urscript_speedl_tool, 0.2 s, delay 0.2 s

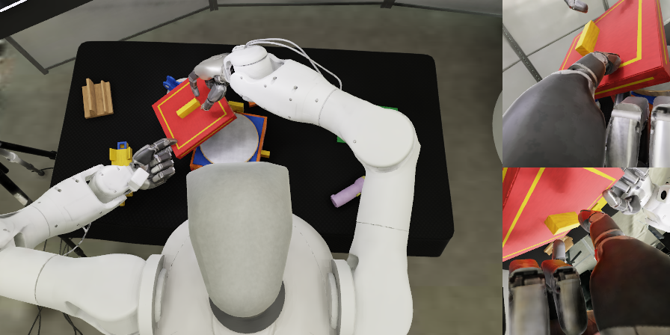R -129 979 502, -30 91 -27, 40 -14 -91, 34, tips -44 -74 199, -41 -117 200, -22 -79 98, -2 -81 91, 17 -86 81. L -201 1055 423, 77 -32 55, 39 92 0, 3, tips -37 91 189, -38 100 189, -24 80 97, -4 80 92, 15 86 82. Camera 1218, 0 95 31, 100 0 0

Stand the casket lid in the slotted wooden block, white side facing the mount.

speedl(in_tool([0.178, -0.067, -0.183, 0.29, 0.20, 0.04]), a=5) # right
rq_move(155) # right
set_thumb([0.000, 0.000, 0.000]) # right
set_index([0.000, 0.000, 0.000]) # right
set_middle([0.000, 0.000, 0.000]) # right
set_ring([0.000, 0.000, 0.000]) # right
set_little([0.000, 0.000, 0.000]) # right
speedl(in_tool([-0.185, -0.189, -0.035, 0.55, -1.00, -0.88]), a=5) # left
rq_move(255) # left
set_thumb([0.000, 0.000, 0.000]) # left
set_index([0.000, 0.000, 0.000]) # left
set_middle([0.000, 0.000, 0.000]) # left
set_ring([0.000, 0.000, 0.000]) # left
set_little([0.000, 0.000, 0.000]) # left
